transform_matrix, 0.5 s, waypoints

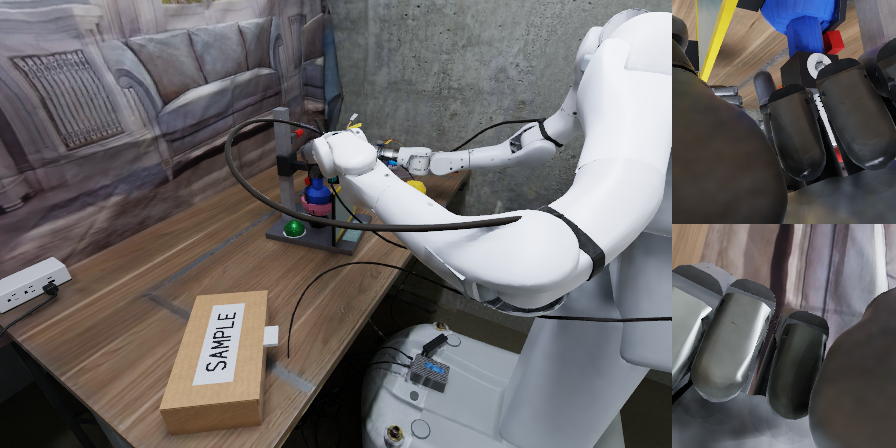R 664 -139 188, 44 88 18, -85 35 39, 94, tips -56 -109 234, -58 -224 233, -13 -140 136, 7 -140 130, 21 -146 122. L 500 111 202, 3 -36 -93, 94 -31 15, 52, tips -64 141 221, -66 204 221, -25 149 130, -6 151 126, 10 156 118. Camera 98 807 546, 44 -74 -51, -86 -51 0
right matrix: -0.285 -0.851 0.440 0.664 0.326 0.346 0.880 -0.139 -0.901 0.395 0.179 0.188; gripper: 0.094; thumb: -0.056 -0.109 0.234; index: -0.058 -0.224 0.233; middle: -0.013 -0.140 0.136; ring: 0.007 -0.140 0.130; little: 0.021 -0.146 0.122
left matrix: 0.343 0.939 0.031 0.500 0.881 -0.310 -0.358 0.111 -0.327 0.150 -0.933 0.202; gripper: 0.052; thumb: -0.064 0.141 0.221; index: -0.066 0.204 0.221; middle: -0.025 0.149 0.130; ring: -0.006 0.151 0.126; little: 0.010 0.156 0.118

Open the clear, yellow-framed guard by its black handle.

left matrix: 0.099 0.995 -0.016 0.505 0.995 -0.098 0.027 -0.015 0.026 -0.018 -1.000 0.198; gripper: 0.051; thumb: -0.065 0.140 0.221
